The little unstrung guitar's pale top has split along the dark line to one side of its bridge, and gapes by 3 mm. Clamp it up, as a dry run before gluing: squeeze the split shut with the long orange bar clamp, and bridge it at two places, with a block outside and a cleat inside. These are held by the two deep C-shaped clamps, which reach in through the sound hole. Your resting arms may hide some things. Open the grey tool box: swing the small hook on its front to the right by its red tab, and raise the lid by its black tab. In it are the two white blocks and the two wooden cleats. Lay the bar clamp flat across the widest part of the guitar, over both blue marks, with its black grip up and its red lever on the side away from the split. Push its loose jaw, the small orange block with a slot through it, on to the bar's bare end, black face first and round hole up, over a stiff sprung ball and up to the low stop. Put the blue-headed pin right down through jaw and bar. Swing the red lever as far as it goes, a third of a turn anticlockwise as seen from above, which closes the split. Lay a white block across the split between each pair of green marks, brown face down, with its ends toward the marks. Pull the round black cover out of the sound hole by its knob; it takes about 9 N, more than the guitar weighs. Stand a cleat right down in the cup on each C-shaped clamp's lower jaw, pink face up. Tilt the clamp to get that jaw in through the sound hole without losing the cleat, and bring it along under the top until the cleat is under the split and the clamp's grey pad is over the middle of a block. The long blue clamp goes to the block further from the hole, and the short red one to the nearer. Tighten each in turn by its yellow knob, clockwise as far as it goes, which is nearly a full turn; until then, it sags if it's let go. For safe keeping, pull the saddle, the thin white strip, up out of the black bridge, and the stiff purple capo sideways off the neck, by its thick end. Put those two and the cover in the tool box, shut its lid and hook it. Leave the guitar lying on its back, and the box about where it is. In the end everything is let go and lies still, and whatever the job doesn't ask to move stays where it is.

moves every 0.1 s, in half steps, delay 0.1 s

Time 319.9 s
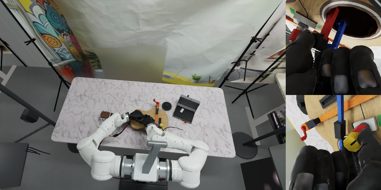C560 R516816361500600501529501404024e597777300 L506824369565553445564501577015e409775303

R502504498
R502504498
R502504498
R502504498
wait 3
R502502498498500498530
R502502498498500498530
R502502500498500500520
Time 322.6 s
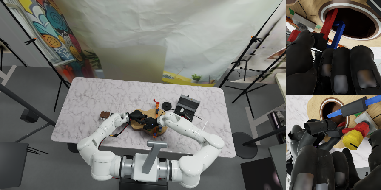C560 R515816359499600501600501494046e613756304 L505824369564554446564502577015e409775303

R506504506500442498500
R507504508500440498500
R507504510500442498500e444456566
R507504510500468498500
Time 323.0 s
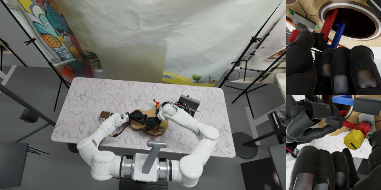C560 R515817359498600500590502545046e605749316 L505824369564554446564502577015e409775303

R509504509500494496500
R506504502
hold
hold
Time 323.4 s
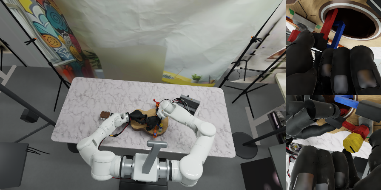C560 R516817360500600500586500552046e601745321 L505824369564554446564502577015e409775303

R500500500500500500460
R500500500500500500460
R500500500500500500479
R500500502500500502481
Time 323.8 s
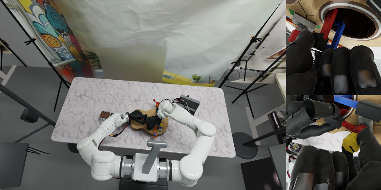C560 R516817360500600500586500552023e601745321 L505824369564554446564502577015e409775303

R500500502500500502481
R500500500500500500481
R500500500500516500490
R500500500500532500490
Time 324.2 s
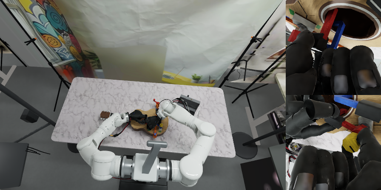C560 R516817360499600500587501550023e602746320 L505824369564554446564502577015e409775303

R500498500502538500490
R500498500502538500490
R500498500502536500490
R500498500502536500490
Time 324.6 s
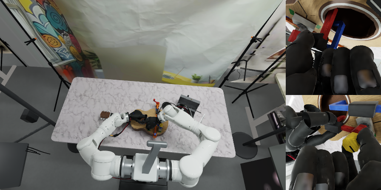C560 R516817360499600500597501524023e608750313 L505824369564554446564502577015e409775303

R500500500502538500490
R502498500500538500490
R502498500500538500490e518508473
R502500500502538500490e516506477
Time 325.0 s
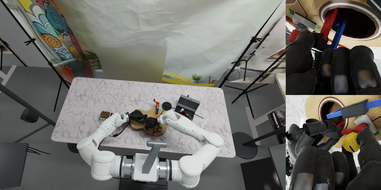C560 R516817360499600499600501496023e612755306 L505824369564554446564502577015e409775303

R502500500502536500490
R502500500502536500490
R502498500502538500490
R502498500500538500490
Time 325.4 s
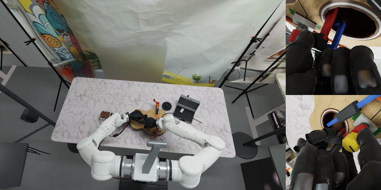C560 R515817360499600500595501469023e614757301 L505824369564554446564501577015e409775303

R502500500500538500490
R502500500500538500490
R502498500500538500490
R502500500500538498490
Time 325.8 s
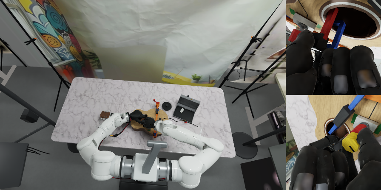C560 R515817360499600500582501443023e613761299 L505824369564554445564501577015e409775303

R502500500500538498490
R502500500500538500490
R504500500500538500490
R504500500500538500490
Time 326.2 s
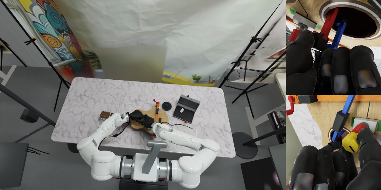C560 R515817360499600500563501423023e608767299 L506824369564553445564501577015e409775303

R504500500500538498490
R504500500500540498490
R504500500500540500490
R504500502500538500490 L496500502
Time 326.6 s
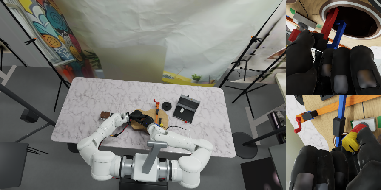C560 R515817360499600500539500408023e601773301 L506824368564553445564501577015e409775303

R504500502500522500490 L496500502
R504502502500508498490 L496502504
R506500504 L496502504
R506500504 L496500502
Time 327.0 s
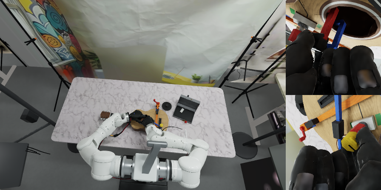C560 R515817360499600500527500404022e597776302 L506824368564553445564501577015e409775303

R506500504 L496500502
R506500504 L498500502
R506500504 L498500502
R504500502 L496500502
R504500502 L496502502
R504500502 L496502502
R504500502 L496500502
R504500502 L496500502
R504500502 L496502502
R504500502502500500523 L496502502500498502517
R504500502502500500523 L496500502500498502517
R504500502500500500515 L496500502500498500508
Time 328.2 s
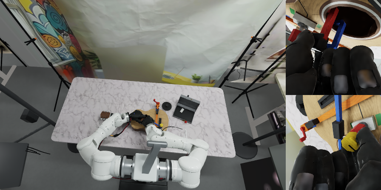C560 R516817360500600500526500404029e597776302 L505824369564554446563502577019e409775303

R494500498 L510494497
R494500498 L510496495
R496500498 L506496498
L504498498
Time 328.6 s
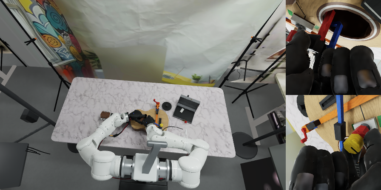C560 R516817361500600500526500403038e597775302 L505824369565554446563502578024e408775303

L504498498
L504498498
hold
hold
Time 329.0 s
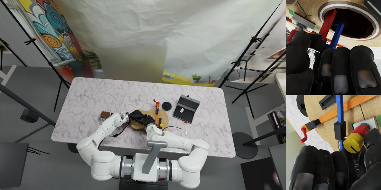C560 R516817361500600500526500404038e597775302 L505824369565554446563502578024e408775303

hold
R500478500 L491480509
R500456500 L481460515
R498440504 L472448524
R498440502 L472448524
R498462502 L483470515
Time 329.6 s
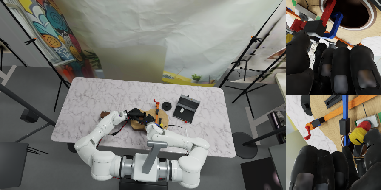C560 R516809360500600499527499404038e597774304 L502817371565553446563502578024e406773303

R498486502 L493490509
hold
hold
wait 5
L498476500500500502533
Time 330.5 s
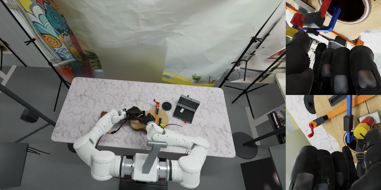C560 R516806360500600500527500404038e597773305 L501814373565554446563502578024e405771304

L498450500500500502533
L502434502502500500515
L502434502
L502460500
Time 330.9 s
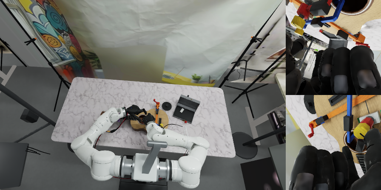C560 R516806360500600500527500404038e597773305 L500805373564554446563503578056e402768304

L502486502
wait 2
L500502500e502502498
L496506504506500504500e504508494
L491514509511498507500e505516488
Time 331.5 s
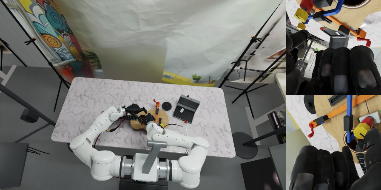C560 R516806360500600500527500404038e597773305 L500802373564555447563502578056e401767303

L485518513515494509500e507522481
L477522520519492515500e510528473
L466526528519490517500e512532469
L452530535521484521500e513534463
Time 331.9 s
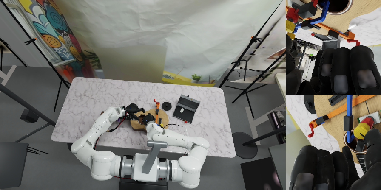C560 R516806360500600500527500404038e597773305 L495807377559568457560499580056e402771299

L432536539522480525500e513534455
L416538538520476527500e515534451
L396542537518472529500e514532447
L380544532514470531500e514528443
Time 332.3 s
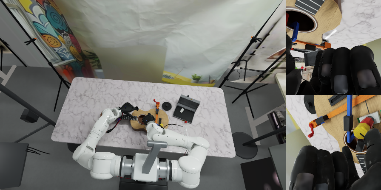C560 R516806360500600500527500404038e597773305 L482814384550583474550496586056e405777292

L367544523512468533500e512524445
L363540513510468533500e512520445
L364536501506470532500e512516447
L371530495504472530500e511512455
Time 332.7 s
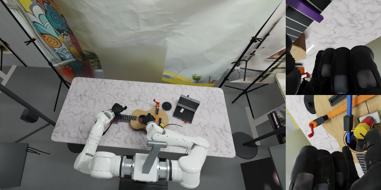C560 R516806360500600500527500404038e597773305 L452825390528596494528498596056e407783279

L389524490502476526500e507508461
L417516486499484518500e506506472
L451508489501490510500e505504482
L482502495e501502492
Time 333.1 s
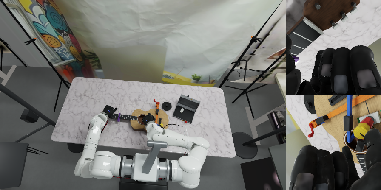C560 R516806360500600500527500404038e597773305 L431829388511599498514501599056e409784273

hold
hold
hold
hold
R472500506506486496487
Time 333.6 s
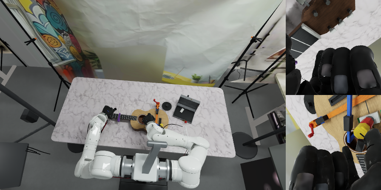C560 R516806360500600500527500404038e596773305 L430829387510599498513501599056e409784272

R443500514511472491487
R457502511508480493495
R461504513507482491500
R443502516511474489500
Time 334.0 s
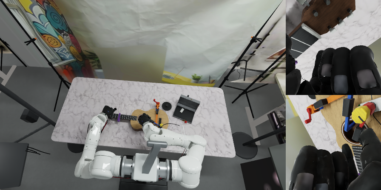C560 R507805362504600506540504409028e592773308 L430829387510599498513501599056e409784271

R459502511506480494500
R461504513506480494500
R445502518511472489500
R459502511508480493500
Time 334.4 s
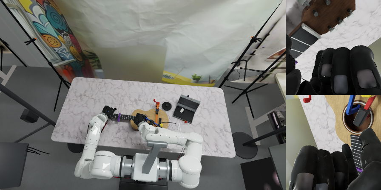C560 R498805364507599512554506416028e588772312 L430829387510599498513501599056e409784271

R463504513508482493500
R443504516511472489500
R459502511508480493500
R463504515508482493500
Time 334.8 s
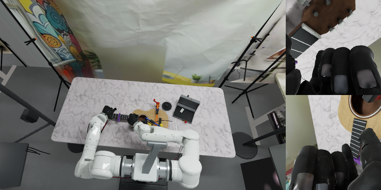C560 R487805366509597521569509428028e582771316 L430829387510599498513501599056e409784271

R445504518511472489500
R459502513507480491500
R463506515507482491500
R445510518509474491500
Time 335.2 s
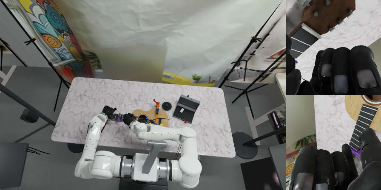C560 R478805368511595528579509440028e577768320 L430829387510599498513501599056e409784271

R459508513506480494500
R467522514507484491500
R453534515509476491500
R459534511507478491500
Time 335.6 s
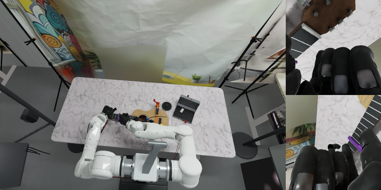C560 R468807371510593536588508454028e572766323 L430829387510599498513501599056e409784271

R467540518507484491500
R459548515507480491500
R461552513507480491500
R481534513504490494500
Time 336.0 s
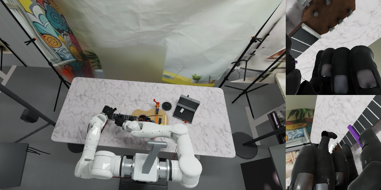C560 R457815372508590543595506470028e564764325 L430829387510599498513501599056e409784271

R485528511504492496500
R481524511504490496500
R483526509504490496500
R487520511504492496500
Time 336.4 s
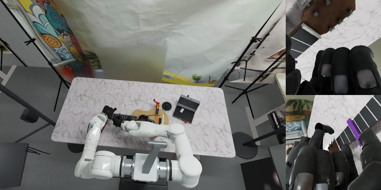C560 R452821374507588547598503480028e559764325 L430829387510599498513501599056e409784271

R490520507502494498500
R492514507502496498500
R492514507502496498500
R490512505
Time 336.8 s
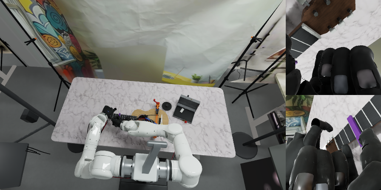C560 R450824375507587548599501483028e556764325 L430829387510599498513501599056e409784271

R492512505502496498500
R494512504
R498508504
R500504504
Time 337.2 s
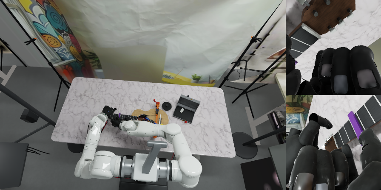C560 R447826375506587550599501487028e554764325 L430829387510599498513501599056e409784271

hold
hold
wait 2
R502518498500498500500 L500512500
R502530498 L500520500
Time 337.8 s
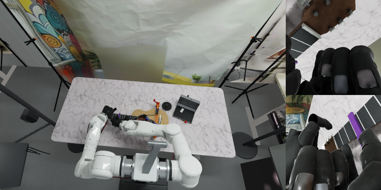C560 R447826376506587550599500486028e553764325 L430829387510599498513501599056e409784271

R502530498 L500522498
R500522500500500498500 L500520498
R500518500 L500520500
R502518500 L500520498
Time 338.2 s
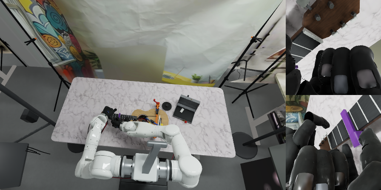C560 R447832375506586550599500488028e552765324 L430833387511599499513500599056e410785271

R502512500 L500512500
R502508500 L500512500
R500508500 L500514500
R500510500 L500516500
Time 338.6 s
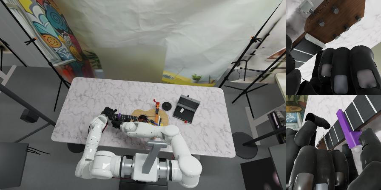C560 R448834375506586550599500488028e551766323 L430836387511599498513500599056e410785271

R500510500 L500516500
R500506500 L500510502
hold
hold
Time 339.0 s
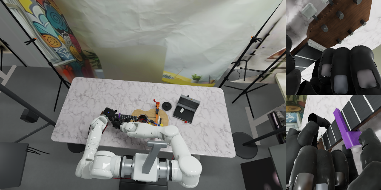C560 R447836375506586550599500488028e551767323 L430838387511599498513501599056e410785271

hold
hold
R500500500500498500473 L500500500500500500460
R500500500500498500473 L500500500500500500460
R502500502500500500488 L500500500500500500465
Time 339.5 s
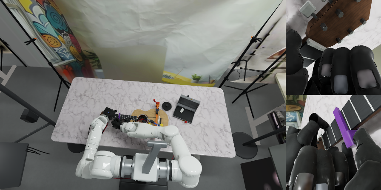C560 R447836375506587550599500488016e551767323 L430838387511599498513501599039e410785272

R502500502500500500488 L500500500500500500464
R502500502500500500488 L500500500500500500464
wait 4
R499498492
R499496482
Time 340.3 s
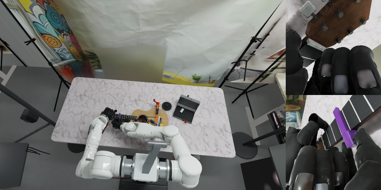C560 R447836375506587550599500488016e551767323 L430838387511599498513500599040e410785272

R494496474
R490496469
R489498463
R487498457
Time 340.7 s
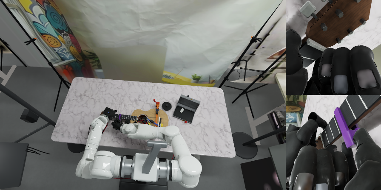C560 R448835372507586550599499487016e552767322 L430838387511599498513500599040e410785272

R488498467
R494500476
R497500480
R494500476
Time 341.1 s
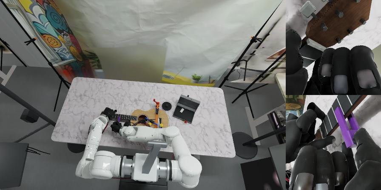C560 R447835367506586550599500488016e553768322 L430838387511599498513500599040e410785272

R495500478
R497502480
R497502482
R497500482
